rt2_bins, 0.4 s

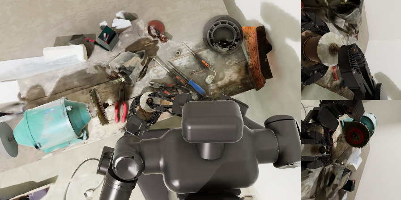R 225 144 121, 31 88 -37, 94 -33 0, 23. L 232 141 39, 77 -52 -36, -56 -83 0, 76. Camera -2 162 1410, 17 -1 -98, -9 -100 0

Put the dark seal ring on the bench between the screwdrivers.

0 129 127 157 128 128 128 232 128 128 128 128 128 128 110
